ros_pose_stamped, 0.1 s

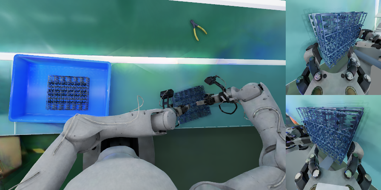R 284 -448 51, -17 56 -81, 23 -78 -59, 95. L 252 -333 47, 20 -66 -72, 21 -69 69, 86. Camera 295 -2 838, 3 -14 -99, -1 -99 14
right_pose: {position: {x: 0.2840, y: -0.4479, z: 0.0510}, orientation: {x: -0.941, y: -0.137, z: 0.047, w: 0.305}}
right_gripper: {position: 0.0947}
left_pose: {position: {x: 0.2515, y: -0.3331, z: 0.0468}, orientation: {x: 0.919, y: 0.136, z: 0.057, w: 0.367}}
left_gripper: {position: 0.0858}

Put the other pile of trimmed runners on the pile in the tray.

right_pose: {position: {x: 0.2842, y: -0.4468, z: 0.0729}, orientation: {x: -0.941, y: -0.138, z: 0.044, w: 0.307}}
right_gripper: {position: 0.0934}
left_pose: {position: {x: 0.2524, y: -0.3399, z: 0.0765}, orientation: {x: 0.914, y: 0.136, z: 0.058, w: 0.379}}
left_gripper: {position: 0.0856}
